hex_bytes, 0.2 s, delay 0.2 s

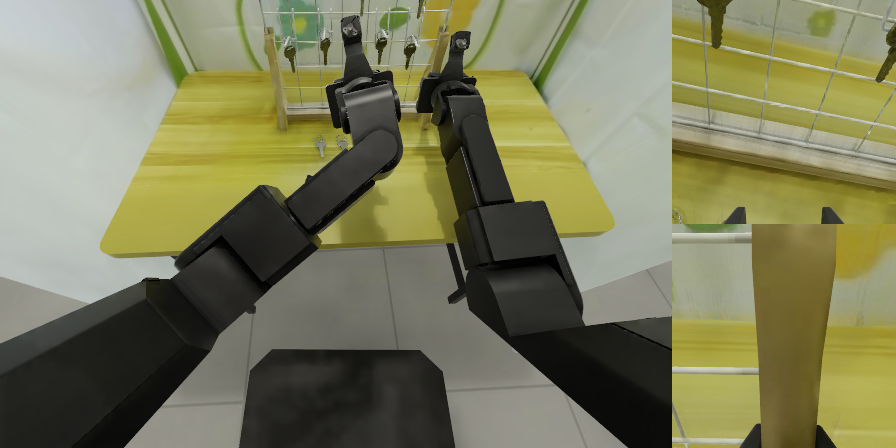R 211 361 568, -1 26 97, 100 0 1, 18. L 33 309 455, -4 43 90, 98 -16 13, 28. Base. Camera 465, -1 87 50, 100 1 0

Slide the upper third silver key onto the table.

800800800800800800DE79668937D285199A872A3E800800800
